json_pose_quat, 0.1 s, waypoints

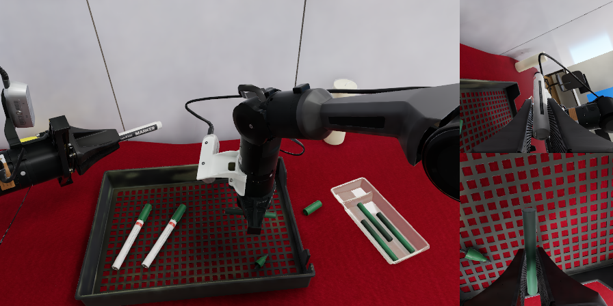R 366 -46 67, 8 5 -100, 99 -14 7, 8. L 408 169 216, 53 -83 -16, -27 -34 90, 13. Camera -16 6 570, 73 -4 -69, -8 -100 -3
{"right": {"position": [0.366, -0.046, 0.067], "rotation": [0.005, 0.753, 0.657, 0.046], "gripper": 0.008}, "left": {"position": [0.408, 0.169, 0.216], "rotation": [0.572, 0.758, 0.056, 0.309], "gripper": 0.013}}

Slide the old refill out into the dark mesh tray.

{"right": {"position": [0.347, -0.050, 0.020], "rotation": [0.026, 0.791, 0.611, 0.004], "gripper": 0.000}, "left": {"position": [0.412, 0.171, 0.217], "rotation": [0.565, 0.760, 0.057, 0.315], "gripper": 0.000}}
